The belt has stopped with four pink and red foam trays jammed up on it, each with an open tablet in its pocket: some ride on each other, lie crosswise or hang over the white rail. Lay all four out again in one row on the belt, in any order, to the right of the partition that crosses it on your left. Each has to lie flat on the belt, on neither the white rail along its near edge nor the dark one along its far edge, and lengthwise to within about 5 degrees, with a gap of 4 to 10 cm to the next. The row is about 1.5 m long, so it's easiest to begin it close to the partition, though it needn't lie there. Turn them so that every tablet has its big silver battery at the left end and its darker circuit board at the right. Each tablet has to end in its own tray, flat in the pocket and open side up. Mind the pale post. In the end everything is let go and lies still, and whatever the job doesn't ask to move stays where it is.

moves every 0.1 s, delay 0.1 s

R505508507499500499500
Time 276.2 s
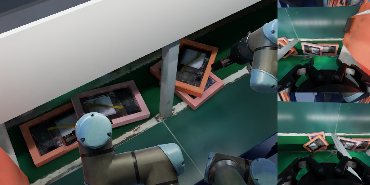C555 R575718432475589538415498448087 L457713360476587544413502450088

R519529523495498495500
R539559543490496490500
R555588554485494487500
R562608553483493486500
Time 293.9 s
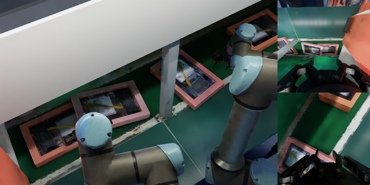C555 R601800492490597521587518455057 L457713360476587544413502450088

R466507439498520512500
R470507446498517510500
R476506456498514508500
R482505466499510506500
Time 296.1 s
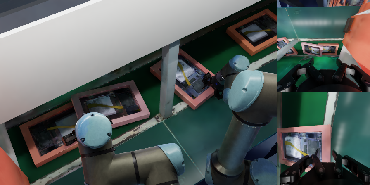C555 R584811464481596521563528428057 L457713360476587544413502450088

R500505499500500500460
R500502500500500500460
R500500500500500500460
R500500500500500500460
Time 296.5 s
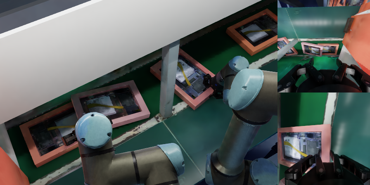C555 R584812464481596521563528428038 L457713360476587544413502450088

R500500500500500500464
R500500500500500500464
R500498500500500500464
R500496499
R500491499
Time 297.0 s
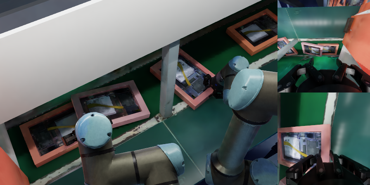C555 R584812464481596521563528428036 L457713360476587544413502450088

R500487501
R501484502
R501484502502500501490
R501484501
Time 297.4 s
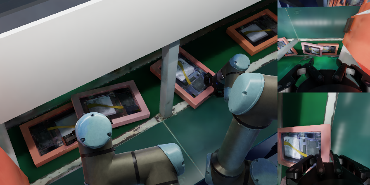C555 R584808463481596520563528428036 L457713360476587544413502450088

R500484501503500501490
R500490500
R500494502
hold
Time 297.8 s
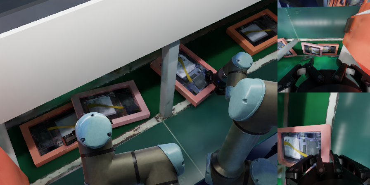C555 R585804463480595523563530428036 L457713360476587544413502450088

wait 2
R504497505
R516492517500497500490
R534485533499495499490
R553477546499492499490
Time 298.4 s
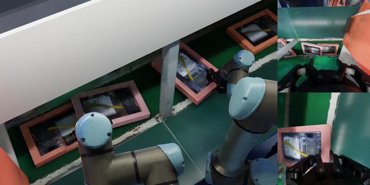C555 R588802467479595522564530430036 L457713360476587544413502450088

R569470552499491499490
R581464551499489500490
R588461547500489500490
R590459538500489501490
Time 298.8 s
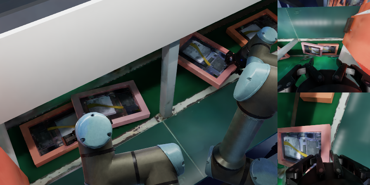C555 R613791486478596518573529438036 L457713360476587544413502450088

R587461528501490501490
R577465519501491501490
R560473511501493501490
R537482506500496501490
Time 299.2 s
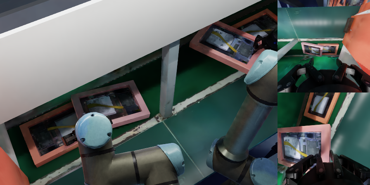C555 R643777496475595517580530447036 L457713360476587544413502450088

R516492502
R504498500
hold
hold
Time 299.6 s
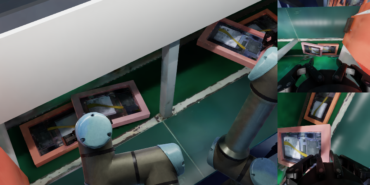C555 R650774497474595516581531449036 L457713360476587544413502450088

hold
R500501503500498500490
R499503512500494499490
R498506525500487499490
R496510538500480498490
R493515547500475499490
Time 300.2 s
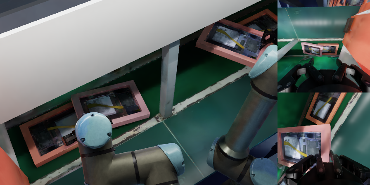C555 R650775503473595513586530458036 L457713360476587544413502450088

R489520554499471498490
R483527556499468499490
R477533557499466499490
R472538553499466500490
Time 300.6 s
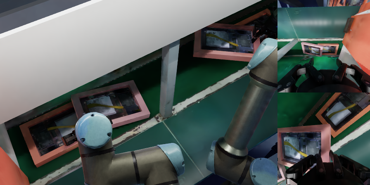C555 R645782522472596502596528492036 L457713360476587544413502450088

R468540549499466501490
R466541541499468501490
R466539533500471502490
R469535524500476501490
